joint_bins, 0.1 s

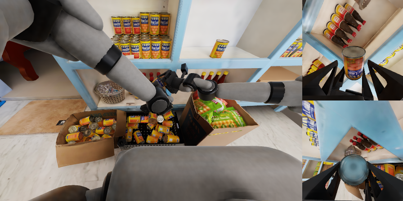R joints -61 57 -78 -125 125 -19 11, 510 -9 -68, 73 60 -33, 10 -57 -81, 64. L joints -106 21 -116 -120 -83 -4 -83, 463 25 -93, 95 16 -27, 11 62 77, 80. Torso joints 21. Base. Camera 63 61 234, 70 -1 -72, -1 -100 1

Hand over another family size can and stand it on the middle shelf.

128 128 128 128 128 128 128 66 125 129 128 122 129 128 125 229 128 128 128 128
